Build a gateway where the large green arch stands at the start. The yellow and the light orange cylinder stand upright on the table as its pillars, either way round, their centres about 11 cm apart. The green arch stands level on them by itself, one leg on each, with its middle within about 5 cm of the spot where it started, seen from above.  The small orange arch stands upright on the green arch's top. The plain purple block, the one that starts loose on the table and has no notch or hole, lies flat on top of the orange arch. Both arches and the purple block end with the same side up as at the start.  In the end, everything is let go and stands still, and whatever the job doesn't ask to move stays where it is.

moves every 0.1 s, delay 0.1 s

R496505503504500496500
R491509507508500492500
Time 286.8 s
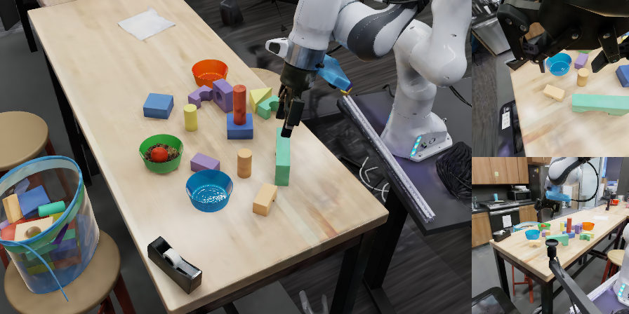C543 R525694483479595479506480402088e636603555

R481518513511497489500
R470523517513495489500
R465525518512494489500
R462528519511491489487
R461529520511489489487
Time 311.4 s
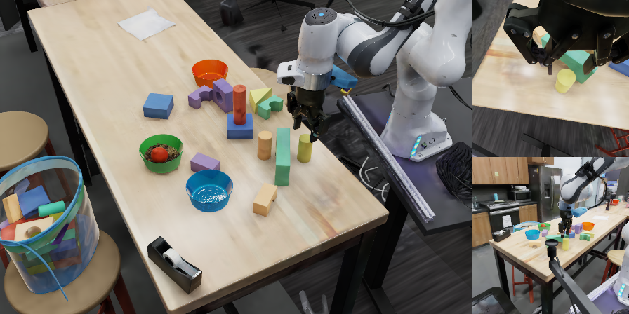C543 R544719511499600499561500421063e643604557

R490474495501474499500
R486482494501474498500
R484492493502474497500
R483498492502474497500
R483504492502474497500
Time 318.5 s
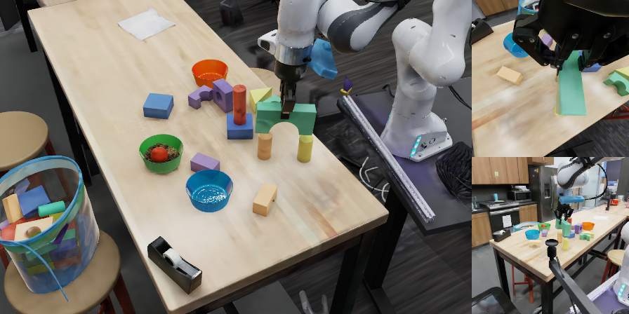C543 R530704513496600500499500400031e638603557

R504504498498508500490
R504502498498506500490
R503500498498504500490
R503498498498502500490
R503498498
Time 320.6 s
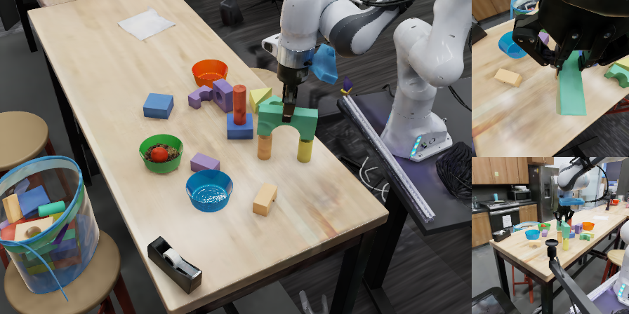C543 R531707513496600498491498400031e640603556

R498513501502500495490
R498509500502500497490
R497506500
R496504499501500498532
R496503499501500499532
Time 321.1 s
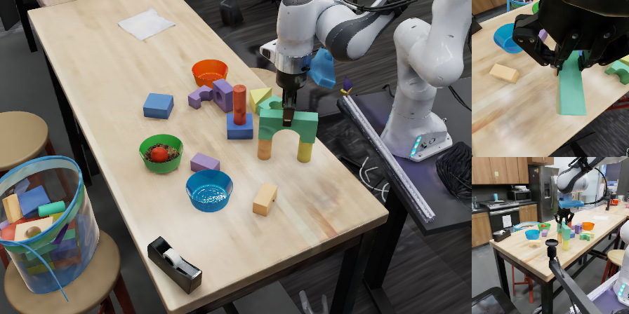C543 R532711514500600499491499400031e637603555

R496503499501500499532
R496502499501500499524
R495496500501498499514
R493489500501496500500
R490472500501490500500
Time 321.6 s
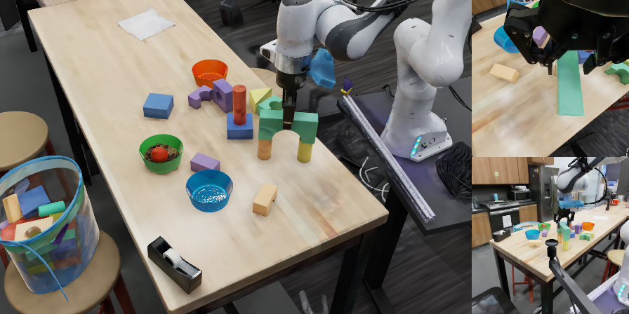C543 R532710514500600499491499400063e637603555

R489456501501484499500
R488451492501479499500
R487452484501476499500
R487469471502475500500
R486485461502474499500
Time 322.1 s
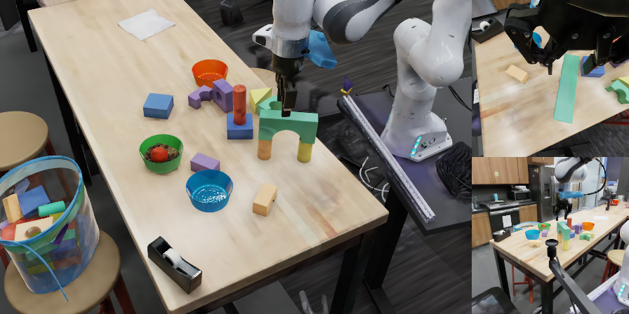C543 R528697510499600498514498401063e637603555

R489497469503481498500
R486509468503481498500
R484515466503479498500
R484513473503483499500
R482516468503482500500
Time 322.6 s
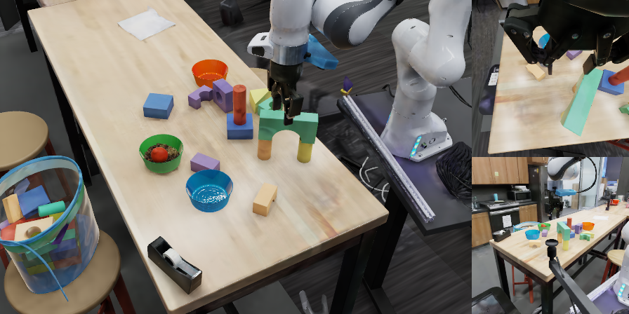C543 R527696498500600498539498408063e631603553

R480519465502479501500
R481517470502483502500
R481521468502482502500
R480525466502480502500
R482522470502483502500
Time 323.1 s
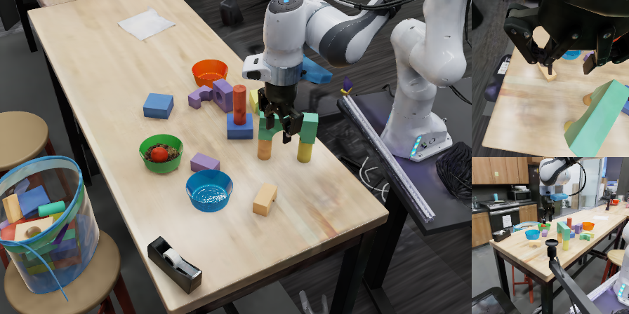C543 R524703488501600499559498419063e621603550

R482527469501482502500
R481531468501480502500
R483527472501482502500
R484532471502482502500
R484533473502483502500
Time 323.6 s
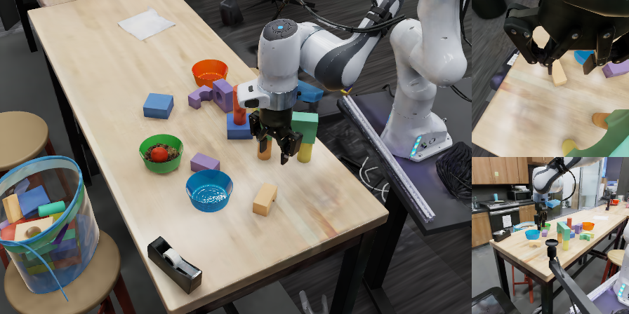C543 R521712479502600499576498435063e612605545

R485533474501483502500
R487526479501487502500
R488523483501489502500
R489519486501491502500
R490517487501492502500
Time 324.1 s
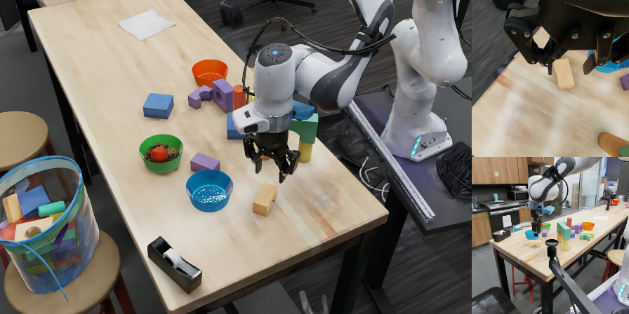C543 R519722473502600499586498448063e604608541

R491516488501493502500
R491515488501493503500
R491514489501494503500
R492511490501495503500
R493510491501495502500
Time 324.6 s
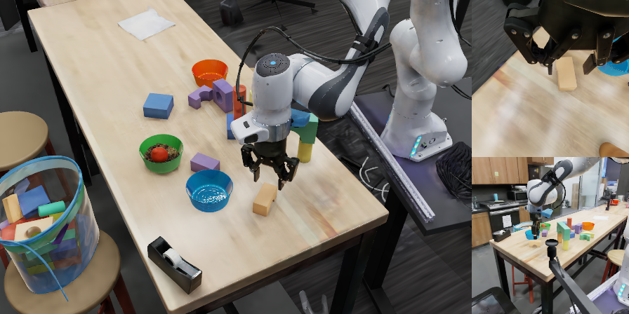C543 R518727471502600499589498455063e601609540

R493511491501495502500
R493511492501495503500
R493509492501496503500
R493507492502497503500
R494505493502498502500
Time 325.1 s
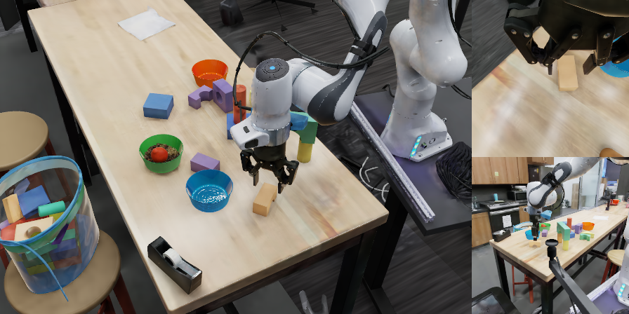C543 R518729471502600499591498458063e599610539

R494504493501498502500
R494503493
R494503493
R494503494
R495503496
R496502499
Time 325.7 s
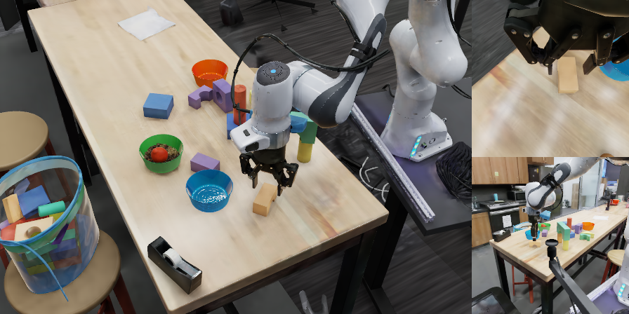C543 R517730469501600500592499461063e598611539

R497501501
hold
hold
hold
hold
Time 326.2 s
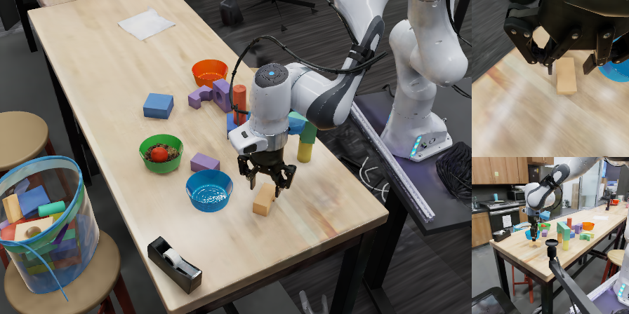C543 R516731469501600500592499460063e597611538

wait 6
R501503500
R501506500
R501514500
R501521500
R501525500
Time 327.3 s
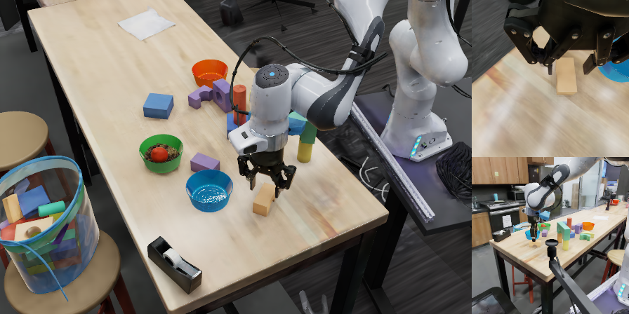C543 R516732469500600500592500460063e597612538

R502525501
R502519501
R502514501
R502509500500500500460
R502506500500500500460
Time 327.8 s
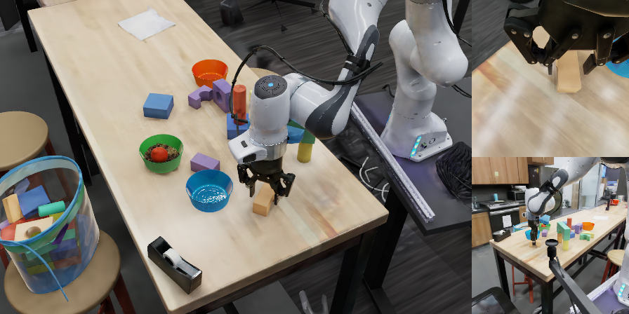C543 R516738469500600500592500460062e594613537

R502505500500500500460
R502505501500500500460
R502506501500500500461
R502506501500501500468
R502499502500503500468
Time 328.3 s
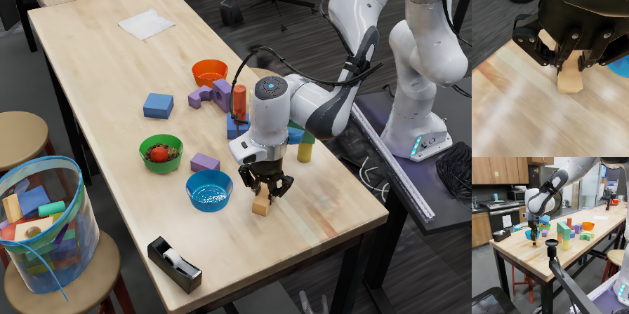C543 R516738469500600500592500460032e594613536

R503491503500505500468
R505474510500511500490
R507458516500516500490
R512444524500521499490
R518436530500525498490
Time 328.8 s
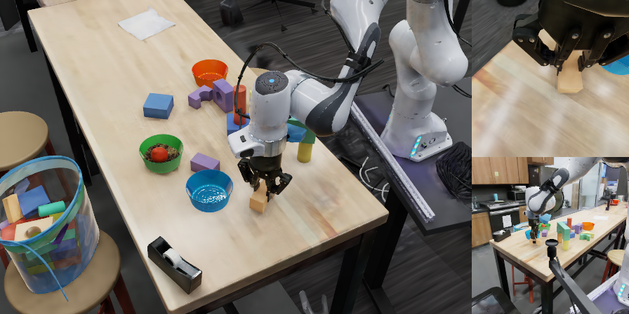C543 R515734470498600500586501450032e597612538

R521436533500526498490
R523440534500527498490
R524446535499527498490
R524451535498528497490
R524454536498528497490
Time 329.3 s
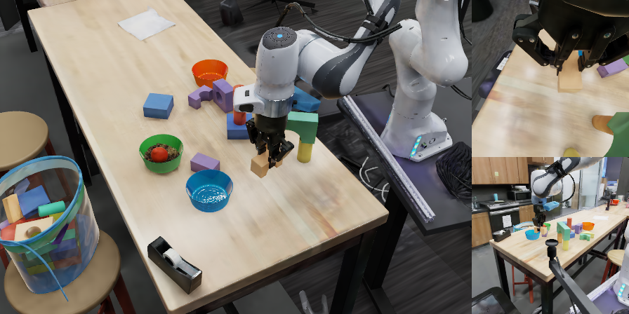C543 R517713480497600501565502424032e611606545

R524456536498528498490
R525459537498527498490
R526461538498527498490
R527465540498527498490
R528468542497527498490
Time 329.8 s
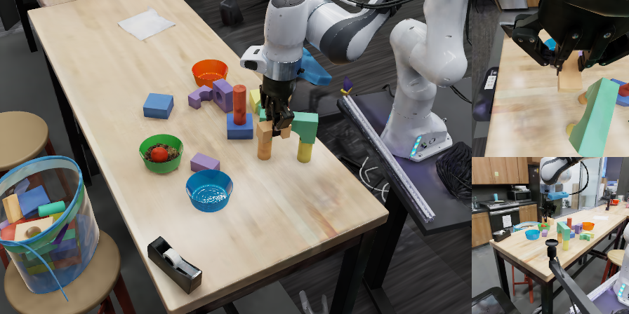C543 R521697494496600500532502405032e625603552

R524478531497519498490
R524487530498518498490
R524493529498517498490
R523497529498516497490
R520497522498512497490
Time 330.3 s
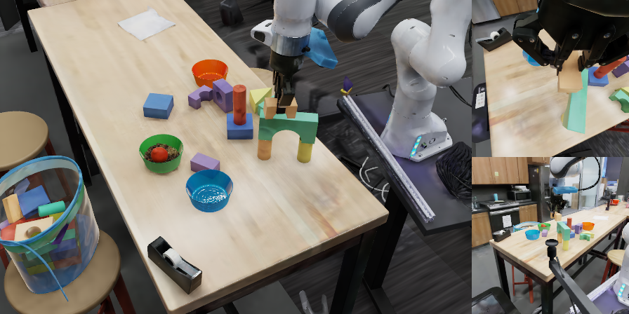C543 R525691504494600500510500400032e635603556

R518501518498510497490
R517503513498509498490
R516506512498508498490
R514505510498507498490
R512504509497506499490
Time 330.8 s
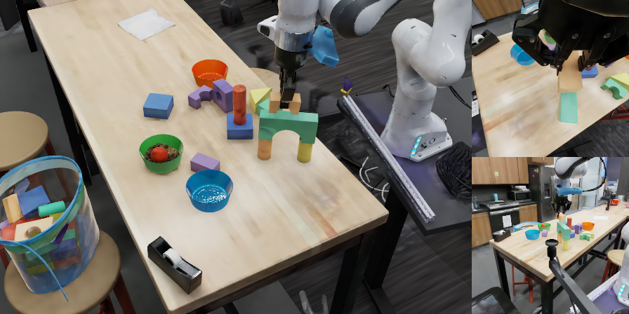C543 R529693511495600501497500400032e640603557

R509502506497505499490
R508504505497505500490
R507505503497505500490
R507506502497504500490
R506504501497503500490
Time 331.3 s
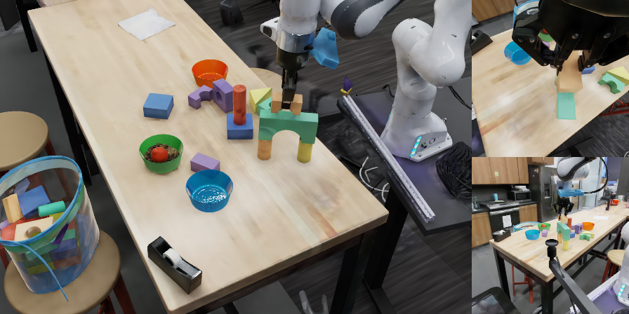C543 R530696513496600500492500400032e641603558

R506501501498502499490
R505498501
R505497500
R505497500
R505497500
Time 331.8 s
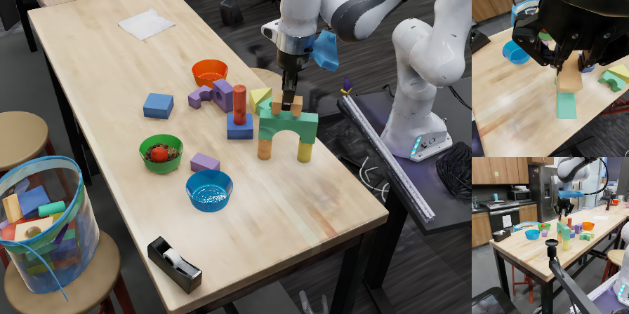C543 R530697513496600500490499400032e641603558

R505497500
R505498500
R505499500
R504500501
R503500501
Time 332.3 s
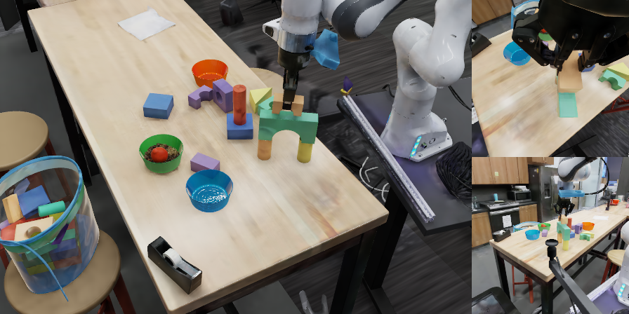C543 R531696513495600498489498401032e643604557

hold
hold
hold
hold
hold
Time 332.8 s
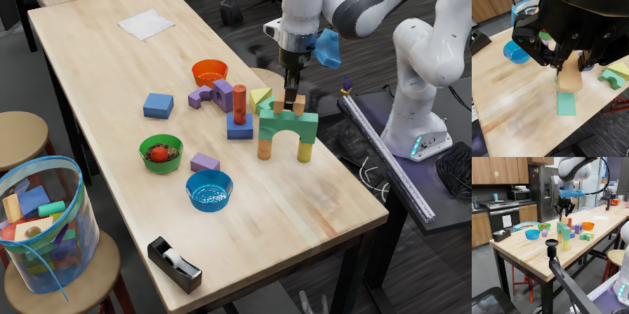C543 R532696513496600499490498401032e643604557

hold
R499503499
R499506499500500499490
R499511498501500497490
R499515498501499496490
R499515498501499496490
R498513498501500497490
R497510497
R497507497
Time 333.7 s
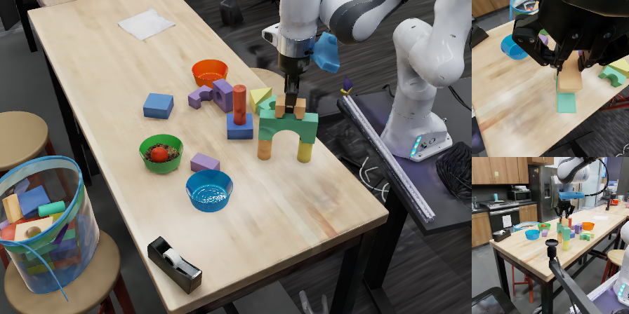C543 R532699513500600499490499400032e641603557

R496505498501500500531
R496505498501500500531
R496504498500500500531
R496504499500500500524
R495497499500500500514
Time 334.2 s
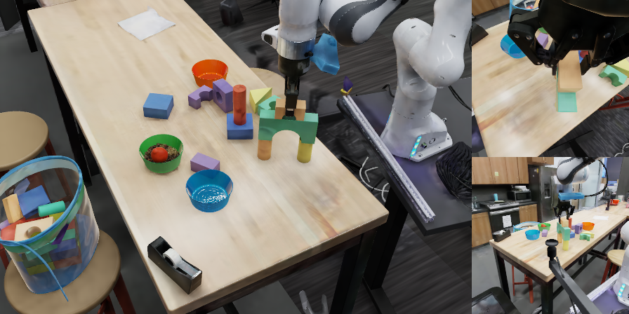C543 R533700513500600500491500400054e641603556

R495490499
R488473500
R482459502
R470462505501501500500
R460473509
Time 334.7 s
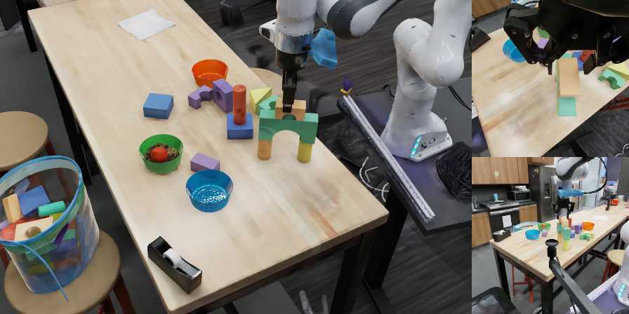C543 R529692513499600499490499401063e638603556

R456486511501501499500
R453505509502504498500
R453518506502507497500
R453525503502509498500
R452529498502512499500
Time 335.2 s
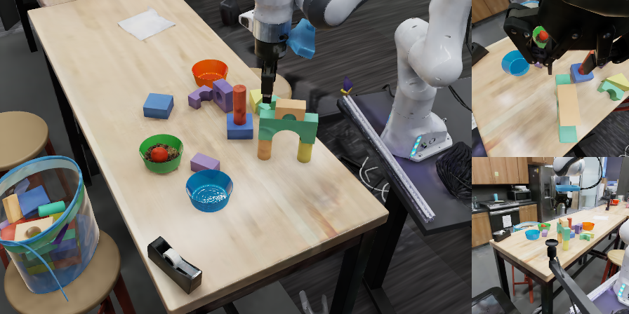C543 R517692515500600498485498401063e629603554

R452530494502513501500
R453530491502514501500
R453529489502514502500
R452529488503514502500
R453528487503513502500
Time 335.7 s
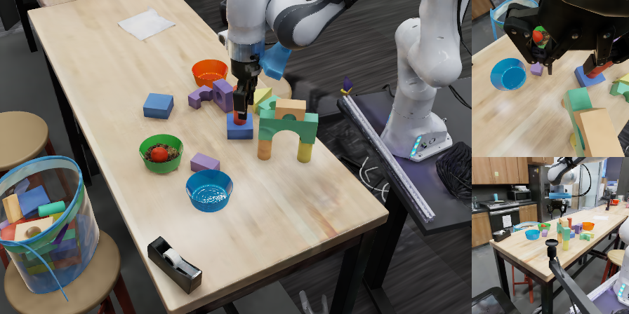C543 R503704513502600498470498405063e612605551

R453528485502512502500
R452529483502512502500
R453529483502511502500
R453530482502509502500
R455530482502507502500
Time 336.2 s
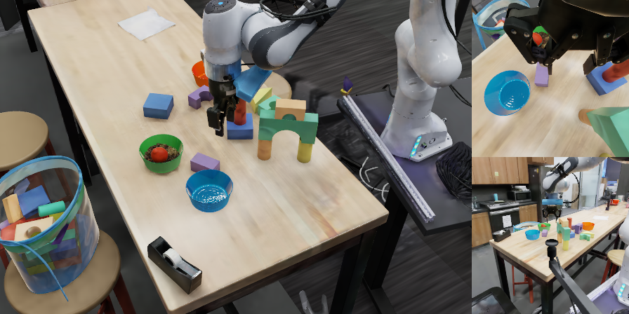C543 R490715509502600498457499410063e596610548

R459527482503505502500
R466521485503504502500
R471518487503503502500
R475515489502502502500
R478513491502501503500
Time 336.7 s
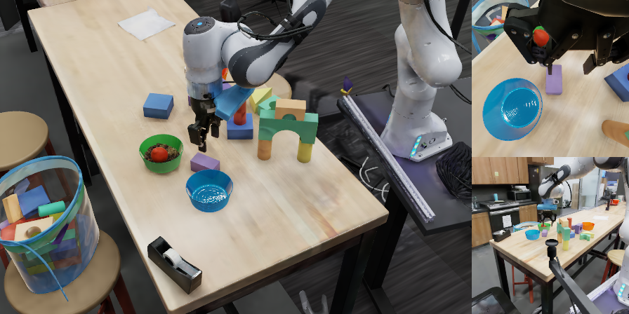C543 R480724505503600498452499412063e584617545

R480511492503501503500
R483510493503501503500
R484508493503501503500
R486508494503500503500
R487509495503500503500
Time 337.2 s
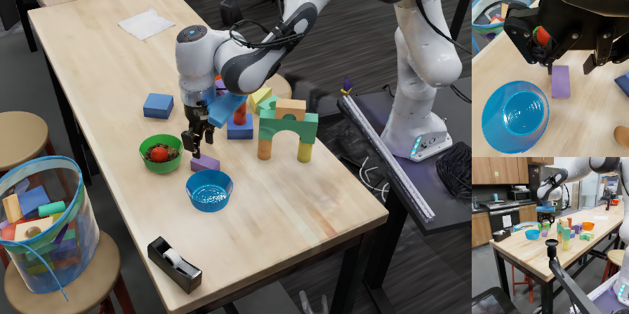C543 R476728503503600497452499413063e580621544

R488509495503500503500
R490507496503500503500
R491504496503501503500
R491502496503501503500
R491500496503500503500
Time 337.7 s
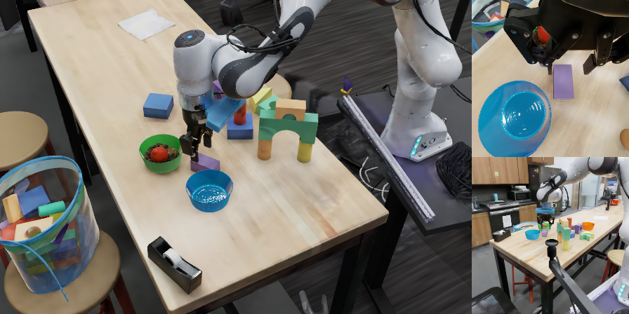C543 R475731503503600497452499413063e578622544

R492500496503500503500
R492500497503500503500
R494501497503501503500
R495501498
R497501500
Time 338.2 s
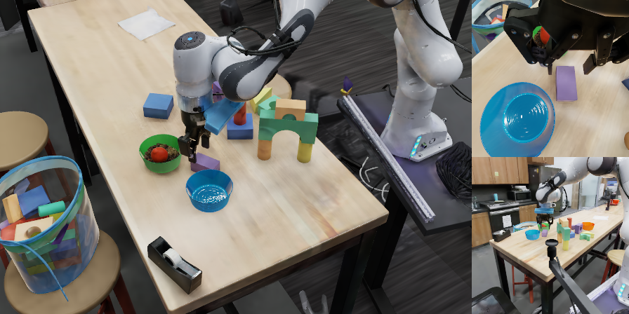C543 R473731502501600499451500413063e578622543

hold
R499500502
hold
hold
hold
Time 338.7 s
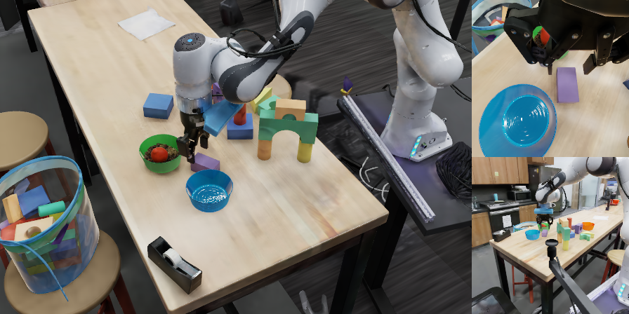C543 R472731502500600500451500413063e577623542

hold
R501503500
R501507500
R501514500
R501521500
R502522501
R502521501
R503515502
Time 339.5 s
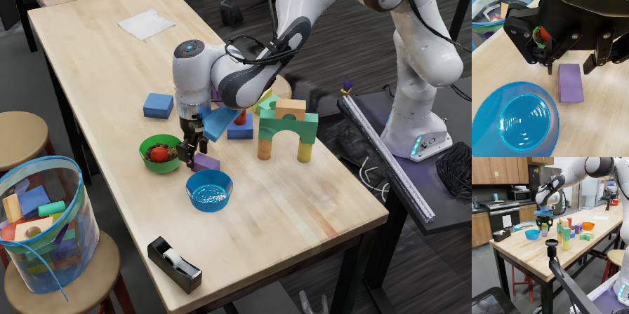C543 R472736502500600500451500413063e575625542

R504510502
R504505502500500500460
R504502502500500500460
R504502503500500500460
R504502503500500500460
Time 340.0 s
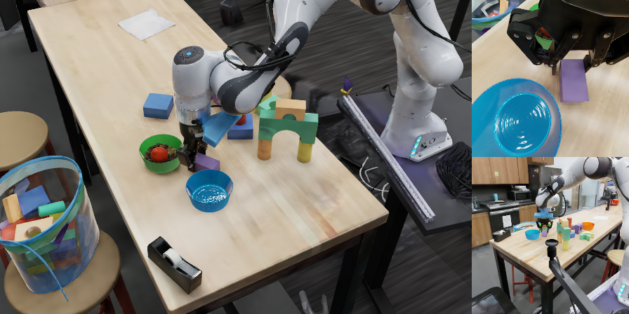C543 R472739502500600500451500413045e574626542

R504502502500500500460
R505502502500500500467
R506496503500500500467
R507489503500500500467
R511469504
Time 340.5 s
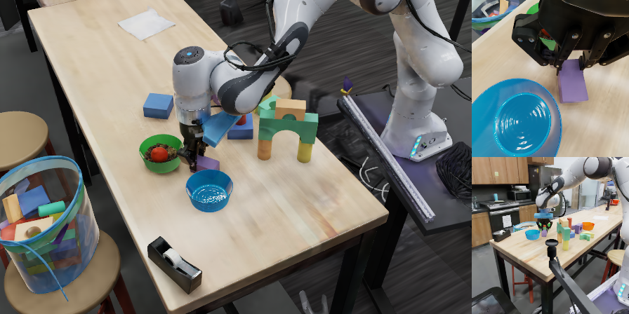C543 R471739502500600500451500413033e575625542

R516451506500499500490
R525433508500496499490
R535422510500494498490
R544419511500491498490
R539442509499492497490
